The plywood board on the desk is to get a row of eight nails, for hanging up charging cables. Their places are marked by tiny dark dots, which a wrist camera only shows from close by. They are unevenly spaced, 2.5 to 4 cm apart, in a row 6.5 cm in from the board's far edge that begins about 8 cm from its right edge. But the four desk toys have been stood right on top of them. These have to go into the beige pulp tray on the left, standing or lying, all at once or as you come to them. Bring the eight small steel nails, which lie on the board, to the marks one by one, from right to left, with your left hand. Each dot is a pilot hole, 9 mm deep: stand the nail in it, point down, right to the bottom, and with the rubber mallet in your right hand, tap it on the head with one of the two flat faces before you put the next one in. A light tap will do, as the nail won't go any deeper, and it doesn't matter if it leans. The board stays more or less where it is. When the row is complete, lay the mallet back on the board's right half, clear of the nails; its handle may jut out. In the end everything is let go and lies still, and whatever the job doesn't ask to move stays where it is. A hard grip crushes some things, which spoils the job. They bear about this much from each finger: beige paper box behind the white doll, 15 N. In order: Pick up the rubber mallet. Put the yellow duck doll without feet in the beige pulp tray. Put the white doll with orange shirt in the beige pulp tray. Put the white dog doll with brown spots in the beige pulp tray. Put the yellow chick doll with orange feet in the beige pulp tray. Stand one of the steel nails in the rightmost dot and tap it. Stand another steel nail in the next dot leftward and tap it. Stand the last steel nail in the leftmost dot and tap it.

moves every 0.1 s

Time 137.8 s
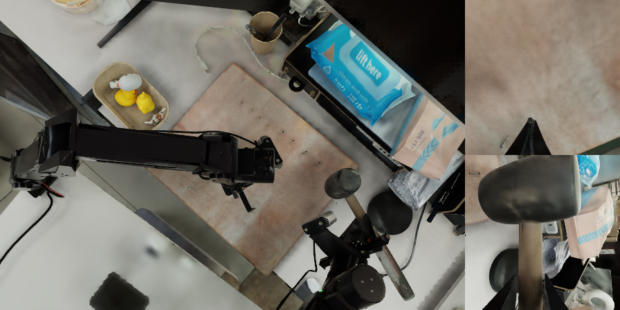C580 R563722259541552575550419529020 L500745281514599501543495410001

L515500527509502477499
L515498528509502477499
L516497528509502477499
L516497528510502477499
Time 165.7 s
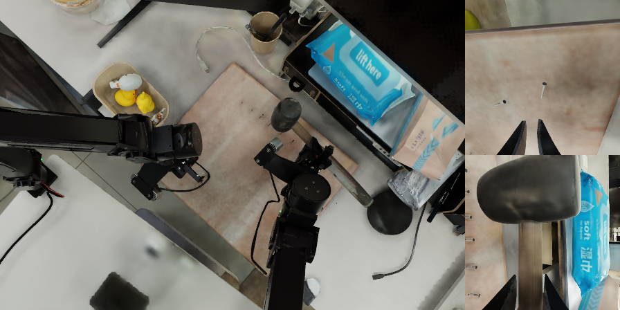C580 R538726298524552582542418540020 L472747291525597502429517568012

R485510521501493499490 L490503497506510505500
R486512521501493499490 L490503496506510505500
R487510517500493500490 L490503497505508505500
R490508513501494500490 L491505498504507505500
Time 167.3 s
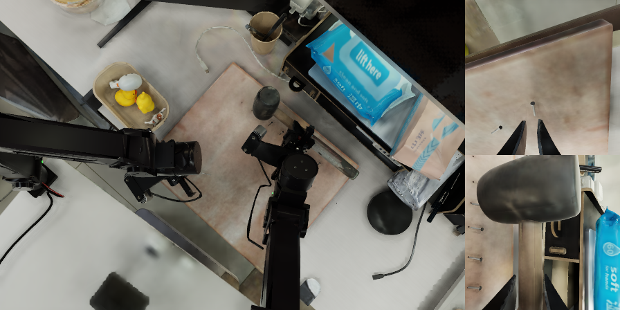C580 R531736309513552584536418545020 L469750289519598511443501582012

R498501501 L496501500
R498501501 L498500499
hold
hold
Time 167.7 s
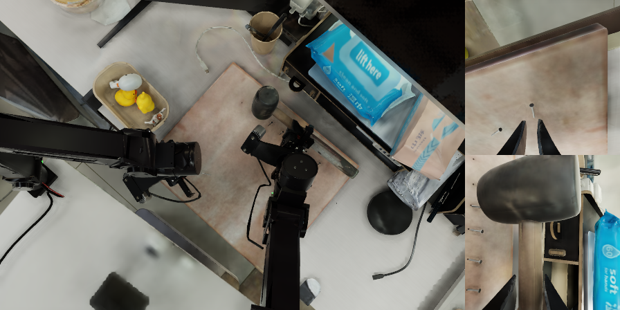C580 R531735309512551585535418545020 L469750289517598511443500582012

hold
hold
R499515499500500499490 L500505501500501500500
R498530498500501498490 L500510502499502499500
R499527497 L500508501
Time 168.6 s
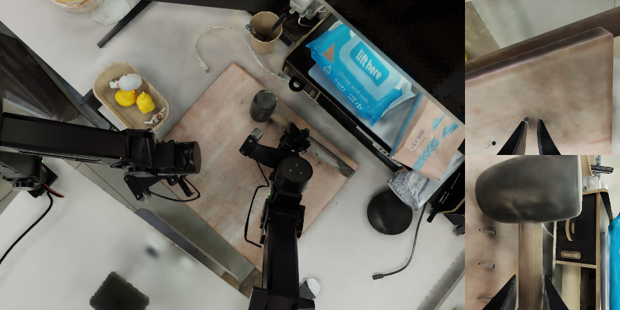C580 R530741309513551585534417544020 L468754290518598511445500583012

R511474488498504500490 L501504499499500500488
R518472480500508499490 L501504499499500500488
R521479476500509500490 L500504498
R519481477499509501490 L499504498
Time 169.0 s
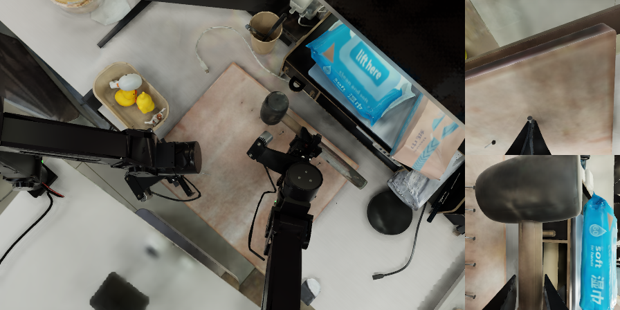C580 R535731304519550584535416542020 L469754290518598512445500583001

R515478480499509501490 L499504498
R513477484499508501490 L499504498
R509484490500506501490 L500504498
R505493495500503501490 L499504498
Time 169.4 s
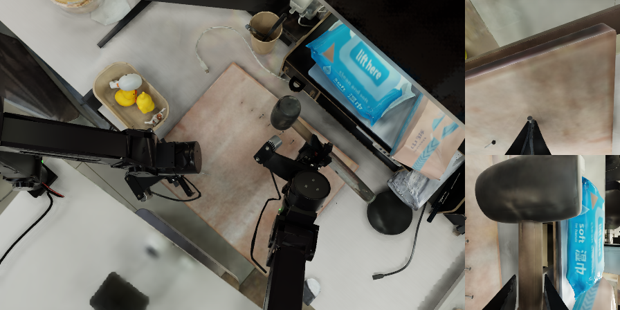C580 R539724299525551582539417539020 L469754290518598512445500583001

R503497497 L499504498
R502497498 L499498498
R502496499 L499493498
R502496499 L499489498498498499499
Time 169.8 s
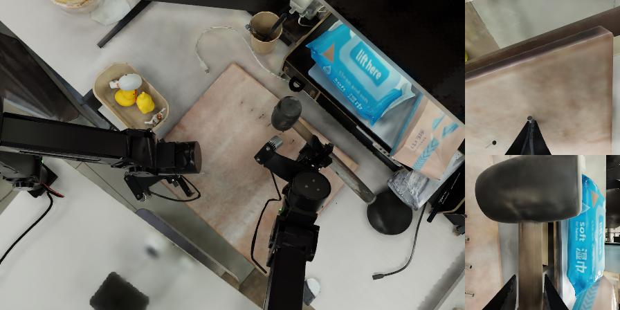C580 R539725298526551582540417540020 L468753290517598511445500583001

R502496499 L500487499498496498499
R502497500 L501487499497495497499
R502498500 L501489499497495497499
R501498500 L501489499498495497499
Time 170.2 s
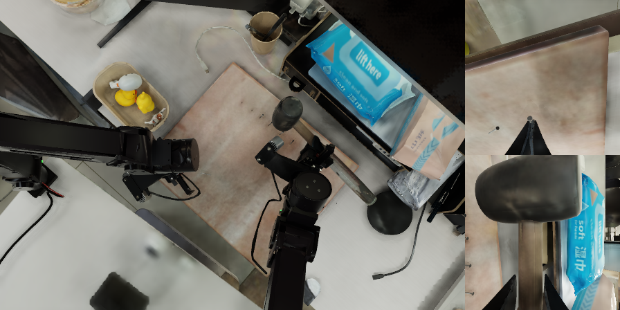C580 R540724298526551582540417539020 L468750289519598510441504580001

L501489500498494497499
L501488500497494498499
L501491500498496498499
L500495499
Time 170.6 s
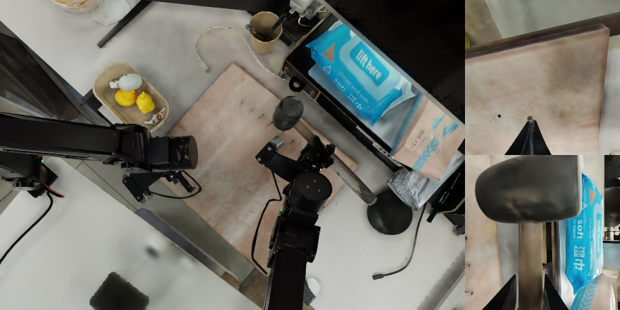C580 R540724298526551582540417539020 L469747290521597509437506577001

L500497499
L500497499
L501497499
L500497499
hold
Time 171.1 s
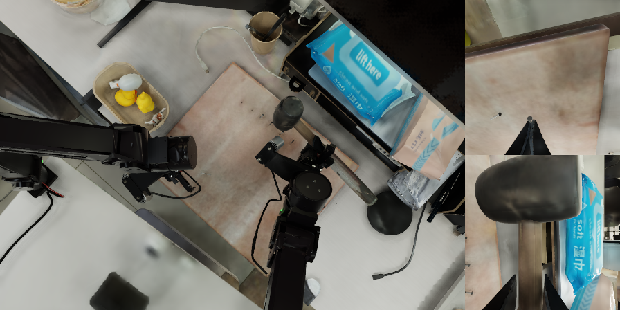C580 R540724298526551582540417539020 L469747289522597509436507577001

hold
hold
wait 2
L503495503495495499499
L506490506491490498499
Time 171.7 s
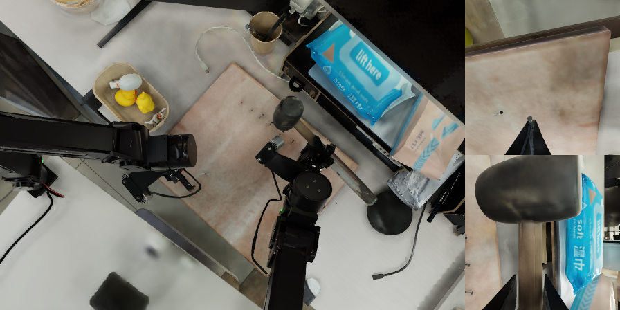C580 R540724298526551582540417539020 L469746289521597507435509576001

L509489509488486496499
L509492509487485496499
L510494509486484496499
L511495509485484496499
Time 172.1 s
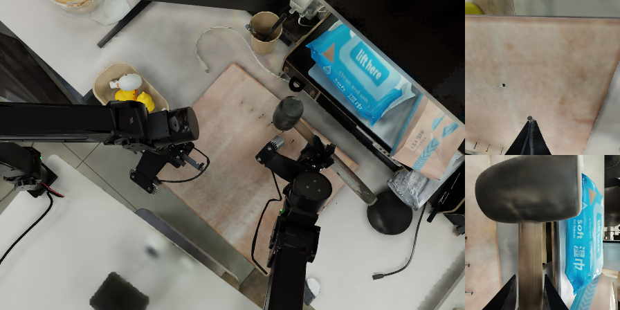C580 R540724298526551582540417539020 L472742294527596495421525556001

L511496509485484496499
L512496509485484496499
L513497509485484495499
L514497510485483495499
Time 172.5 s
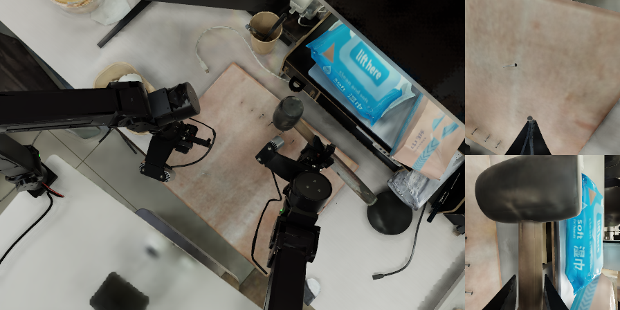C580 R540724298526551582540417539020 L475741298534593484413537533001

L514497510485483495499
L514497510485484495499
L514498510485484495499
L515498510485484494499
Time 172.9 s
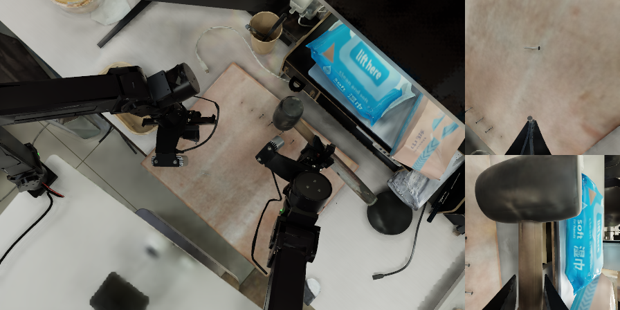C580 R540724298526551582540417539020 L479741302543587476411545506001

L515498510485483494499
L514499510485483495499
L513500511484484495499
L513500511484484495499
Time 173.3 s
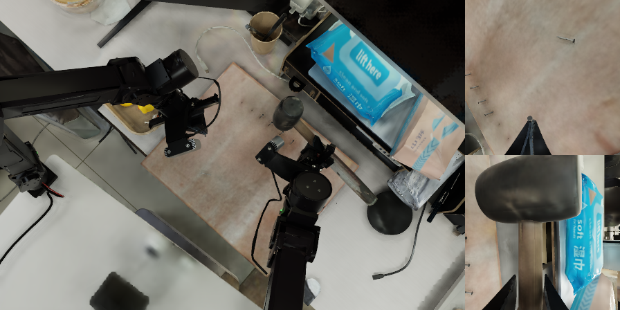C580 R540724298526551582540417539020 L483741306552581472415549482001

L513500510485484495499
L513500510485484495499
L513500511485484494499
L514500512484483494499
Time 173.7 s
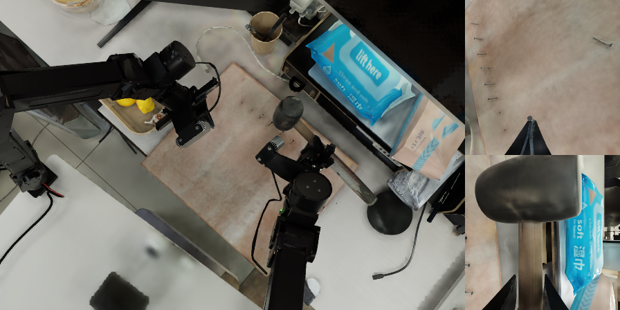C580 R540724298526551582540417539020 L487742310562572471424547456001

L514500512485483494499
L514500512485484494499
L514500512485484494499
L514501512485484494499
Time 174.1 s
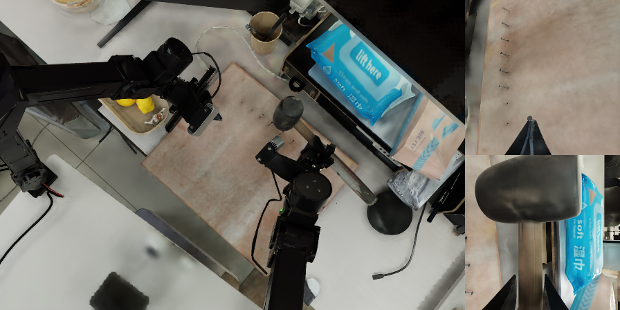C580 R540724298526551582540417539020 L491743315574562474441540430001

L513501512485484494499
L513501512485483494499
L514501512485483494499
L514502512485483494499
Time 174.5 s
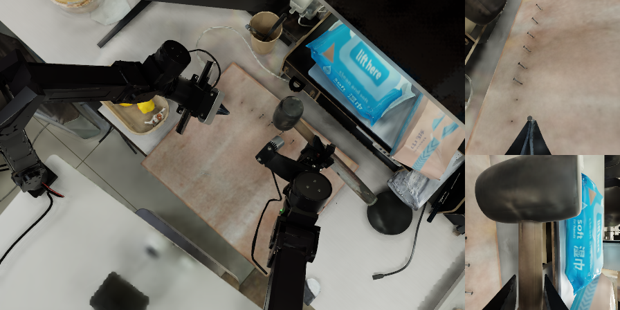C580 R540724298526551582540417539020 L495745318581555478457529414001

L513503511486483494499
L513503512486483494499
L513503509487483494499
L512503508489484494499
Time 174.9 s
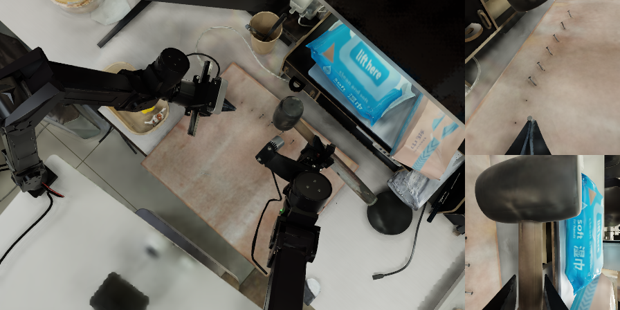C580 R540724298526551582540417539020 L499748321588546488480512403001

L509501506492488495499
L508500505494491496499
L507500504495492497499
L507502502496492497499
